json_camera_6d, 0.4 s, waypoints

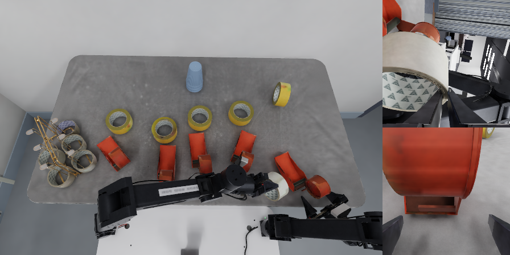R 480 262 848, -41 -64 64, 90 -39 19, 86. L 266 190 685, 97 10 22, 24 -49 -84, 5. Camera 907, 1 -42 -91
{"right": {"position": [0.480, 0.262, 0.848], "rotation": [-0.127, -0.661, -0.740, 0.901, -0.388, 0.192], "gripper": 0.086}, "left": {"position": [0.266, 0.190, 0.685], "rotation": [-0.025, -0.866, 0.500, 0.241, -0.491, -0.837], "gripper": 0.005}}

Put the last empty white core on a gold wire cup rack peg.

{"right": {"position": [0.537, 0.251, 0.839], "rotation": [-0.151, -0.803, -0.577, 0.843, -0.409, 0.349], "gripper": 0.081}, "left": {"position": [0.203, 0.165, 0.674], "rotation": [-0.127, -0.805, 0.579, 0.277, -0.590, -0.759], "gripper": 0.000}}
